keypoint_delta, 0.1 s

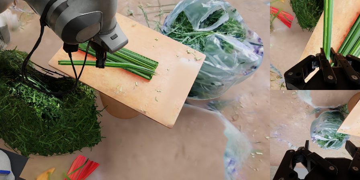R 505 459 215, 14 88 46, -96 2 26, 87. L -36 725 465, 0 100 0, 1 0 100, 17. Camera 854, 10 89 45, 99 -11 0

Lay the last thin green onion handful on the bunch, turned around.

L512492506493500483506500519
